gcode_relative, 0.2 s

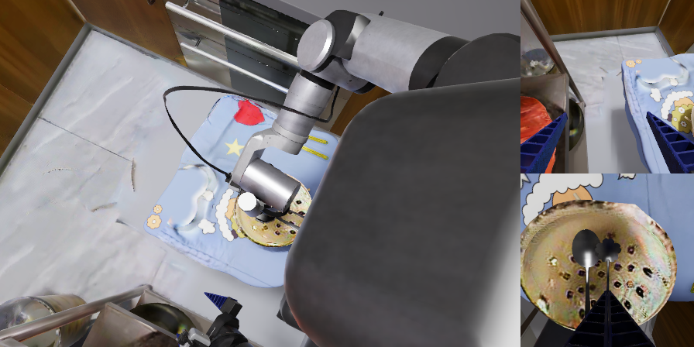R 174 -97 97, -5 0 -100, 1 -100 -1, 3. L 233 218 205, 79 -12 -60, -15 -99 1, 103. Camera 166 16 1093, 8 -17 -98, -90 -43 0

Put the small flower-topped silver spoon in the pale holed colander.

T1 G91 G1 X0.9 Y-0.7 Z0.3 A0.0 B0.0 C0.0 S0.0
